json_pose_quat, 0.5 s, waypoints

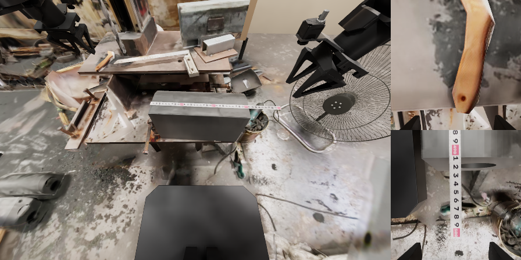R 470 -221 253, 2 35 -94, 100 -5 0, 49. L 668 409 241, 23 -2 -97, -5 -100 1, 52. Base. Camera 221 23 466, 50 1 -86, 1 -100 -1
{"right": {"position": [0.470, -0.221, 0.253], "rotation": [0.124, -0.714, -0.677, -0.129], "gripper": 0.049}, "left": {"position": [0.668, 0.409, 0.241], "rotation": [0.006, 0.993, -0.022, 0.116], "gripper": 0.052}, "base": [0.000, 0.000, 0.000]}

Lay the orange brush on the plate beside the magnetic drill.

{"right": {"gripper": 0.050}, "left": {"position": [0.665, 0.410, 0.246], "rotation": [0.007, 0.992, -0.023, 0.121], "gripper": 0.054}}
